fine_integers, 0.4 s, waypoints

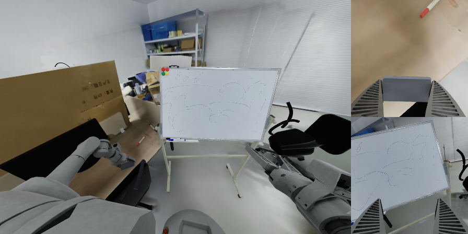R 364 -245 278, 94 3 -34, -8 -95 -30, 119. L 412 570 -85, 26 7 -96, 48 -87 7, 107. Base. Head 12 36. Camera 49 37 674, 79 20 -58, 19 -98 -8
36381,-24532,27838,-23891,3473,-16752,11868,41192,57010,-8480,30069,7953,4327,10709,0,0,0,2039,6265

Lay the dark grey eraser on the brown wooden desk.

36388,-24524,27861,-23892,3471,-16756,11868,40438,59141,-9524,30279,8480,3447,9702,-4,6,-2,2039,6263
